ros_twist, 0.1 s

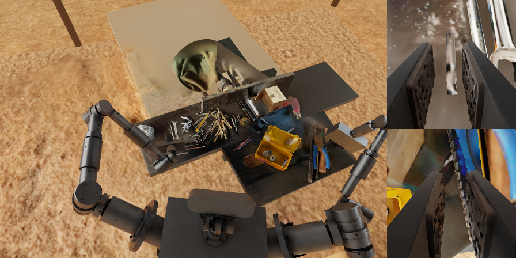R 485 -556 142, 11 24 -96, -39 -88 -27, 12. L 501 257 18, 67 21 -71, 29 -96 0, 18. Camera -171 41 1240, 53 6 -85, 11 -99 0

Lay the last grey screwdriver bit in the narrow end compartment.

right_twist: {linear: {x: 0.000, y: 0.000, z: 0.000}, angular: {x: 0.00, y: 0.00, z: 0.00}}
right_gripper: {position: 0.012}
left_twist: {linear: {x: 0.000, y: 0.000, z: 0.000}, angular: {x: 0.00, y: 0.00, z: 0.00}}
left_gripper: {position: 0.017}
